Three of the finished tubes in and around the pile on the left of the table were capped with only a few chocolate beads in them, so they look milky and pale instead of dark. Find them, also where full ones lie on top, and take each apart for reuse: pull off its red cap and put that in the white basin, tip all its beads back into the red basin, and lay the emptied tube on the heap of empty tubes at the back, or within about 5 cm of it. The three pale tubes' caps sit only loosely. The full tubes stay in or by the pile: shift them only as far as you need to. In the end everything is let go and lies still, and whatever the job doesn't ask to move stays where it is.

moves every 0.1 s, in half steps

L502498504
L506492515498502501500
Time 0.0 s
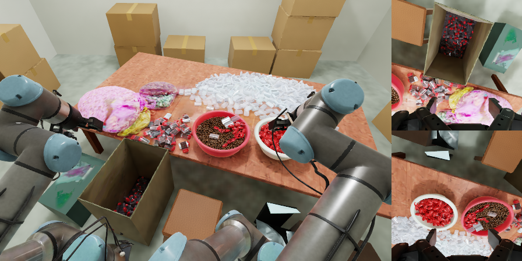C547 R583632374504587550400503503087 L401638379502589545400501503087

L515484533
L526474559495504502500
L535468585491506504500
L547464612489508505500
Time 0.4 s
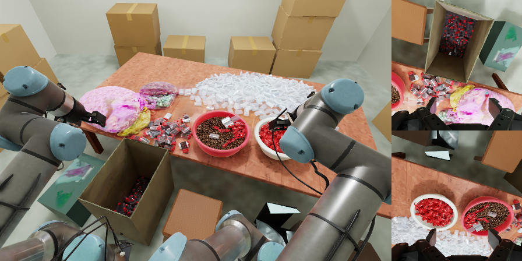C547 R583632374504587550400503503087 L404635385502590543400500505087

L559464640485510505500
L571470666483512505500
L579480690483512505500
L587498713481514506500
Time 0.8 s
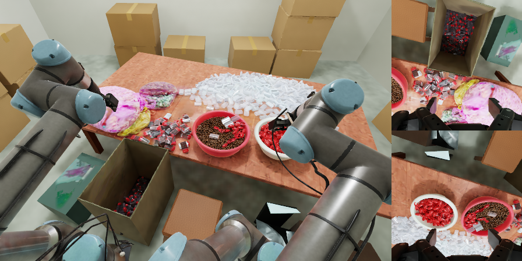C547 R583632374504587550400503503087 L412631404502593537400498509087

L593518732479514507500
L600544747478516505500
L578544693482512504500
L581568698482512504500
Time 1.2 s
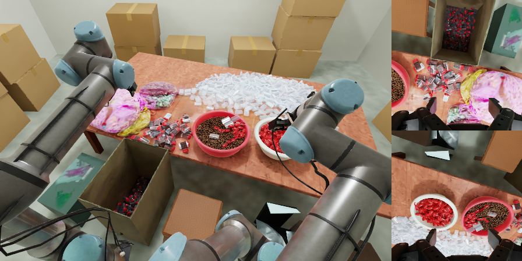C547 R583632374504587550400503503087 L423634431502596529401497516087

L581592705482512504500
L589624723480514504500
L571606676484510503500
L573632680482512504500
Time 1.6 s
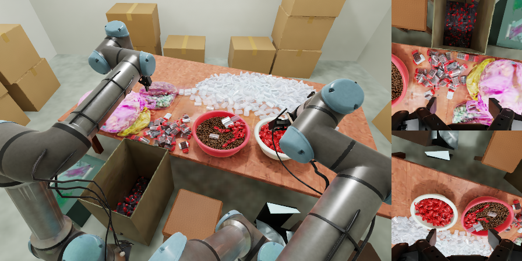C547 R583632374504587550400503503087 L433646455501598522402497521087

L572656678482512504500
L575688685480514504500
L557656645484510503500
L557674639484510503500
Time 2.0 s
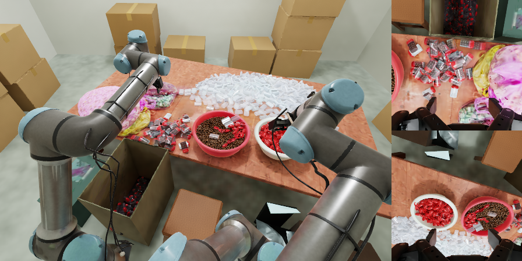C547 R583632374504587550400503503087 L441664476501599514403497526087

L553688630484510503500
L551708626483512501500
L549720616481512502500
L543718601483510501500
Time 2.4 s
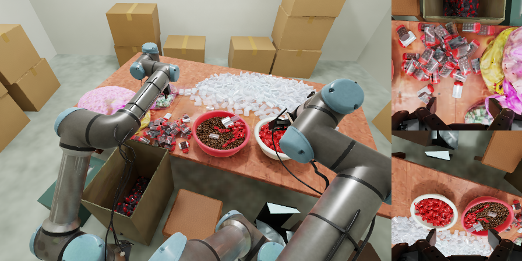C547 R583632374504587550400503503087 L448688491500600507405498530087

L536704582485510500500
L528680564487508501500
L521648548489506500500
L514610531492504501500
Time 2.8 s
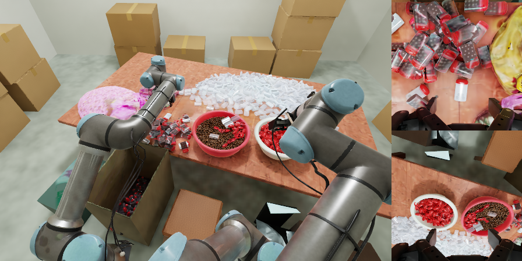C547 R583632374504587550400503503087 L451710500500600502406500534087

L506572519494502501500
L502542510
L500522504
L499512503
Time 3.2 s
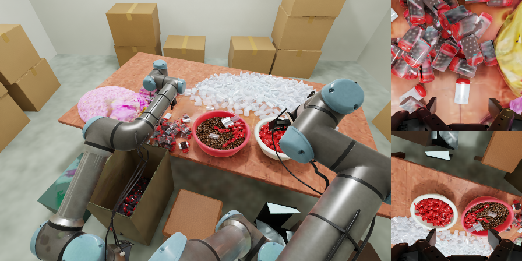C547 R583632374504587550400503503087 L452716502500600500406500534087

L498508501
L498504501
hold
hold
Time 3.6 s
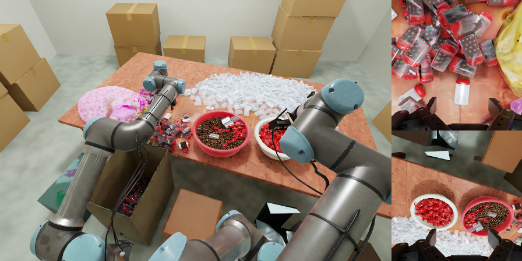C547 R583632374504587550400503503087 L452717502500600499406500534087

hold
hold
R500498500500500500467 L501510502502502499467
R500498500500500500467 L501520502502504499467
R500498500500500500467 L500530504503506501467
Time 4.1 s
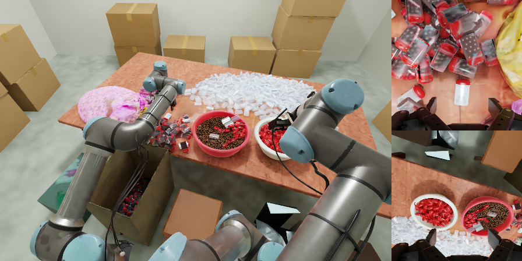C547 R583632374504587550400503503081 L452718502500600499406500535080

L501534506503506501490
R500498500500500500479 L499534507503506501484
R500500500500500500494 L501538506503506501500
L501542506502506499500
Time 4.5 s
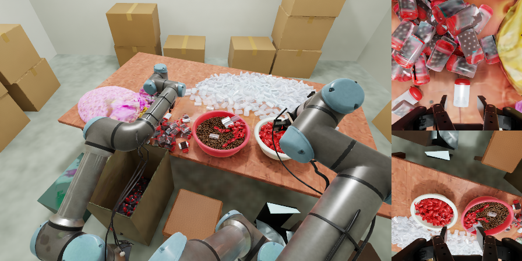C547 R583631373504587550400504503054 L452722502500600501407500537055

L501546506500506500500
L501546506500508500500
L499546507500508500500
L498546505503508501500
